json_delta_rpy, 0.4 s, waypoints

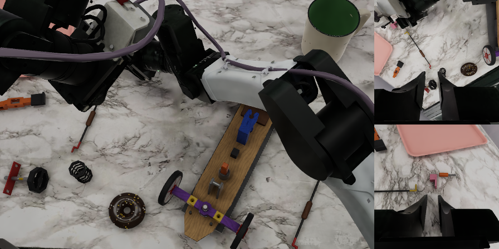R 449 188 44, 35 88 -31, 93 -30 19, 21. L 281 178 201, 40 -21 -89, -69 -71 -14, 23. Camera 1 -1 697, 41 6 -91, 4 -100 -5

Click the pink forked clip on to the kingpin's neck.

{"right": {"position": {"x": 9.6, "y": 12.3, "z": 16.6}, "rotation": {"roll": 3.6, "pitch": -2.0, "yaw": -1.4}, "grip": 0.23}, "left": {"rotation": {"roll": 0.3, "pitch": 0.1, "yaw": 0.1}, "grip": 0.25}}
